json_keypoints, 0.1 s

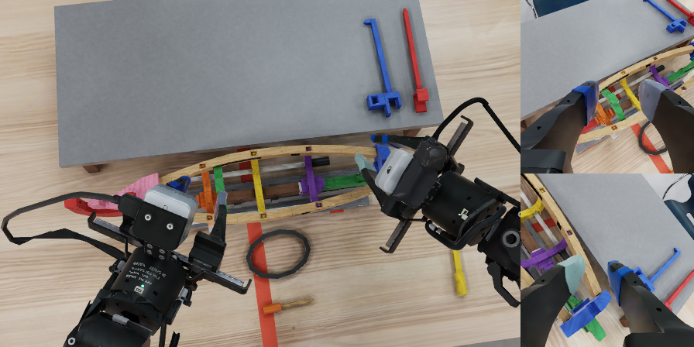R 322 -136 154, 70 55 -46, 72 -58 39, 22. L 284 54 212, 79 -46 -42, -50 -86 0, 34. Camera 130 14 824, 26 -3 -97, -12 -99 0
{"right": {"points": [238.8, -201.9, 209.1, 307.3, -123.3, 145.9, 337.5, -147.8, 162.4]}, "left": {"points": [189.9, 109.2, 262.3, 270.7, 31.2, 212.3, 297.7, 77.8, 212.3]}}

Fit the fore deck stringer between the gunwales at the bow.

{"right": {"points": [251.1, -205.0, 216.0, 325.6, -134.6, 150.3, 352.5, -162.9, 163.4]}, "left": {"points": [189.9, 109.3, 262.1, 270.4, 30.8, 212.0, 298.0, 78.4, 212.0]}}
